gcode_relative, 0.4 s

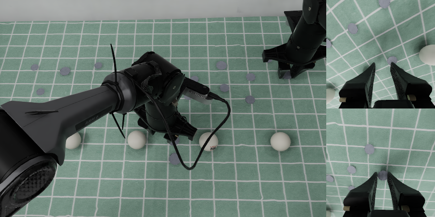R 453 -272 28, 3 0 -100, 4 -100 0, 24. L 302 17 28, 0 2 -100, -48 -88 -2, 34. Camera 10 -13 689, 47 4 -88, 0 -100 -4

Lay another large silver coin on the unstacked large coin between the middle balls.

T1 G91 G1 X-60.3 Y95.8 Z14.0 A-0.3 B0.3 C9.8 S17.6
T2 G91 G1 X65.1 Y92.6 Z12.1 A-0.4 B-0.8 C9.5 S33.4
